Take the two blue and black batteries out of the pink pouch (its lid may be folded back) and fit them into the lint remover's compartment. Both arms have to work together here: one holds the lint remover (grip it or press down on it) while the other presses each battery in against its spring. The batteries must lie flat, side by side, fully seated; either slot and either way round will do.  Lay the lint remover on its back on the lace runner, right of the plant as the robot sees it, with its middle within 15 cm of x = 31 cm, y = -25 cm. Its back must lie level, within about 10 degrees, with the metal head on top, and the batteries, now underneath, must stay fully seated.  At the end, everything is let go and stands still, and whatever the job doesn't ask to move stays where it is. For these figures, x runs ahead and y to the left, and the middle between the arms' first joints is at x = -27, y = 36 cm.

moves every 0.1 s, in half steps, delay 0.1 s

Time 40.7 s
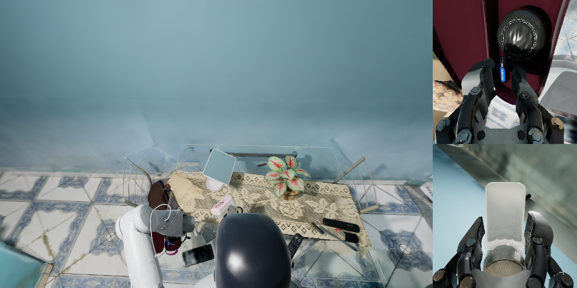C548 R499736362440421510570441459058e566776284 L421814359457590509590541516022e423687327

L490506505500500506500
L492508501
L496510498
L496512496e527500508
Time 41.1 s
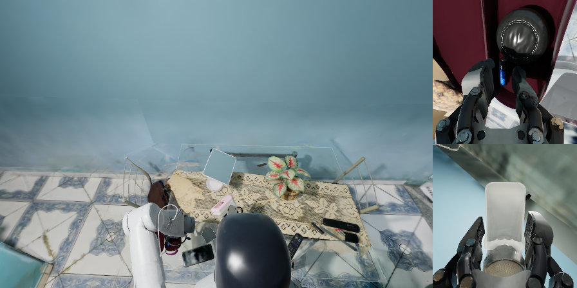C548 R499736362440421510570441459058e566776284 L420815360455589509589543517022e428686329

L494512496498500502500e535500509
L488506501498502506500
L490508501
L492512497498500504500
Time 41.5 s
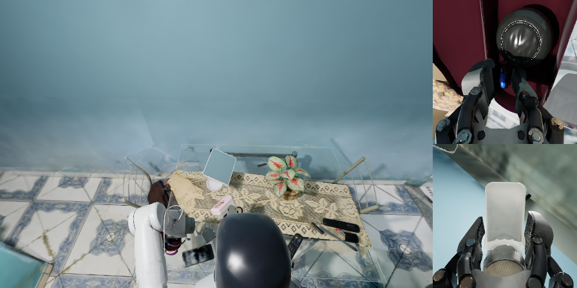C548 R499736362440421510570441459058e566776284 L419817359454588509588544516022e433687330

L496512496500500500500e520506504
L500512498e518502505
L500506500501500490500
L508504503504500480500
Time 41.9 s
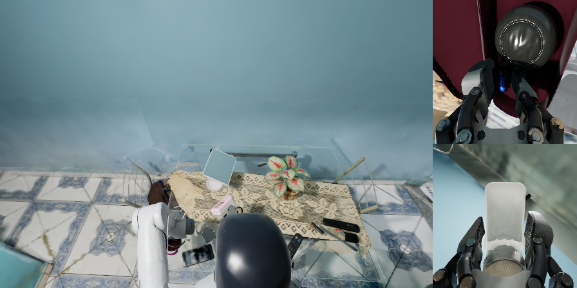C548 R499736362440421510570441459058e566776284 L419819359456589509589543516022e435688331

L502502500503500488500
L498504498
L500508498
L500508498
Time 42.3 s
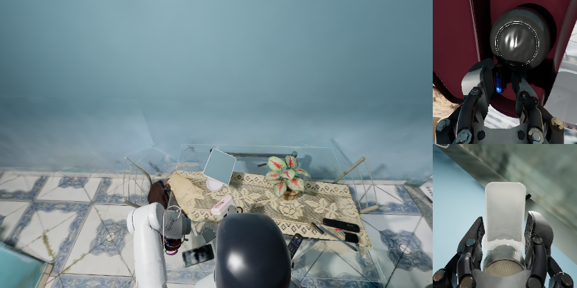C548 R499736362440421510570441459058e566776284 L420820359462592510592536517022e431687330

L500508498
L502508500
L502510500
L500500500
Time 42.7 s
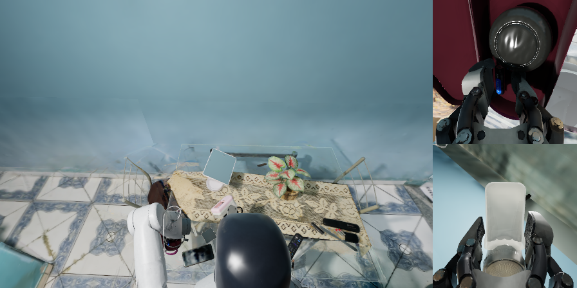C548 R499736362440421510570441459058e566776284 L420821360462592510592536517021e431687330

L500500500
L500500500
hold
hold
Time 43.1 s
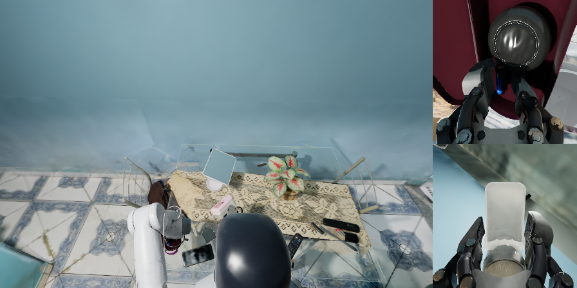C548 R499736362440421510570441459058e566776284 L420821360462592510592536517021e431687330

hold
L500498498
L500496496
L500498496
hold
L498500498500498500479
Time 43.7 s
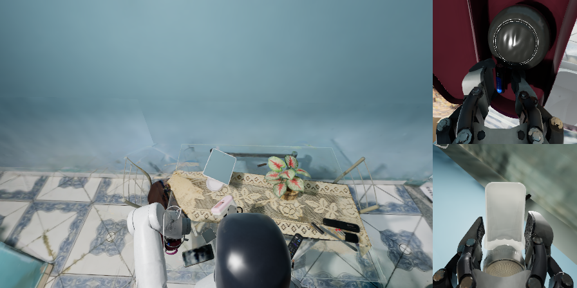C548 R499736362440421510570441459058e566776284 L420820360462592510592536516021e431687330

L498500498500498500479
L500500498500498500488
L500500500500500500488
L502500500500500500488
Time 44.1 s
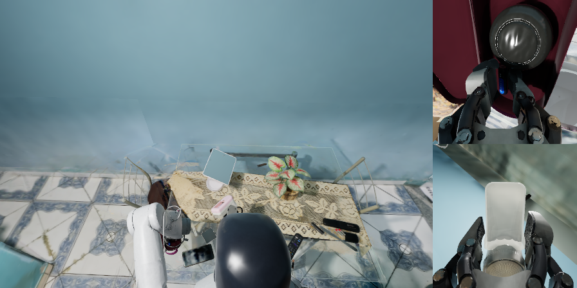C548 R499736362440421510570441459058e566776284 L420820360462592510592536517012e431686329

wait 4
L512466501
L526430504
L536412519508506493490
L538414523511510489490
L538418531520520472490
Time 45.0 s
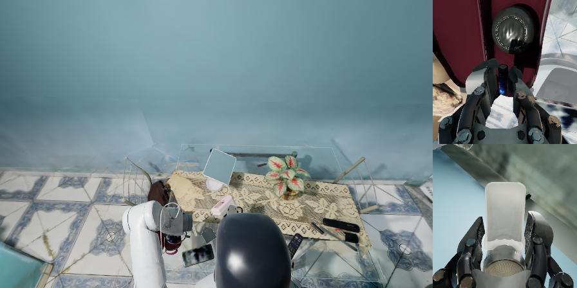C548 R499736362440421510570441459058e566776284 L424810360464592511593534516012e432678327

L545420543531530458490e410434429
L535426541535532453490e396454422
L537434539532532449490
L541428535526532452490
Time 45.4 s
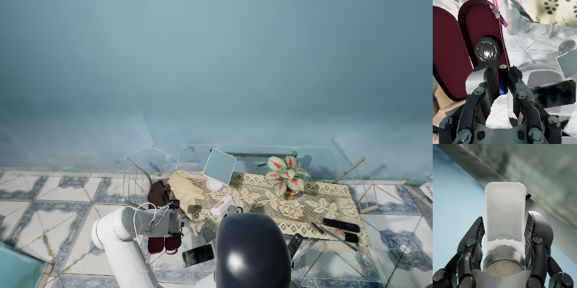C548 R499736362440421510570441459058e566776284 L434794369494594535600506499012e417665314

L547418535523534456490
L554410524511532465490
L555408518502528476490e469490458
L563406511495524486490e490484469
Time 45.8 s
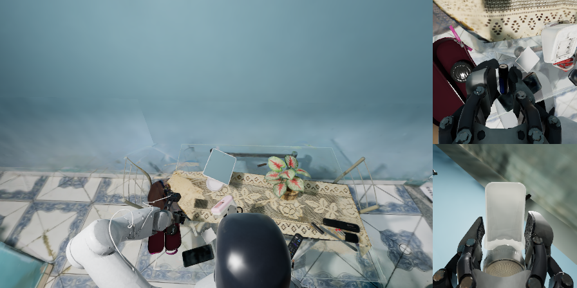C548 R499736362440421510570441459058e566776284 L446779374534584543593475474012e405662302

L569404505489522491490
L572404499484522497490
L570408495480520503490
L570408493480522505490
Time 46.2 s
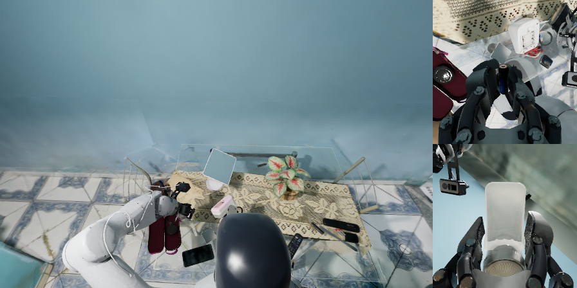C548 R499736362440421510570441459058e566776284 L462759373547585524585464461012e407657299

L570408493480522503490e537484515
L572410495478520504490e536492521
L574412492478520504490
L573414490478520504490
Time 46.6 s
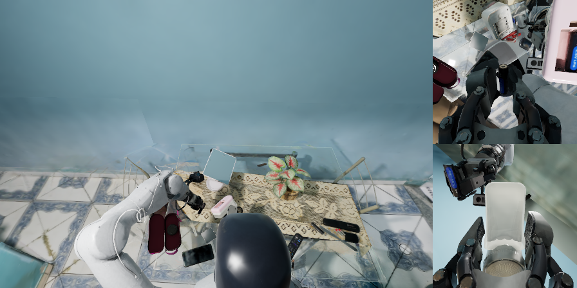C548 R499736362440421510570441459058e566776284 L477741369546589501580459456012e416653302

L571414491478520504490
L542452499488512503490
L513488507e505508512
L498502502e492508505
